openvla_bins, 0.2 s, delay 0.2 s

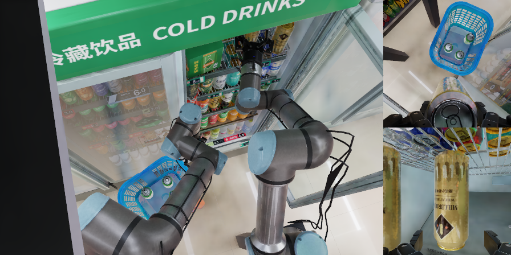R 249 -384 1179, 14 -93 33, -99 -13 5, 87. L -4 56 1301, 0 34 94, -85 -49 17, 67. Camera 1302, 0 -34 -94

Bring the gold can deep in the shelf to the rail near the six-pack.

129 120 130 128 128 128 240 128 128 128 128 128 128 131
